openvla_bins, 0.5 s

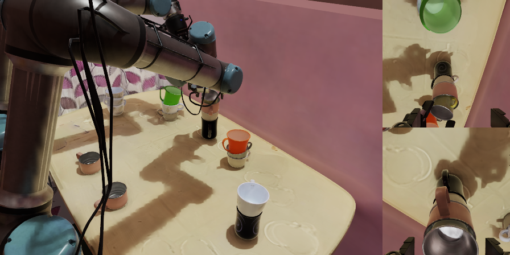R 71 -117 1105, 13 49 86, -98 -9 20, 86. L -3 -257 1137, 38 91 17, 73 -41 55, 88. Camera 655, 0 -86 -52

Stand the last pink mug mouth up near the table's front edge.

128 114 119 128 128 128 62 128 128 128 128 128 128 254
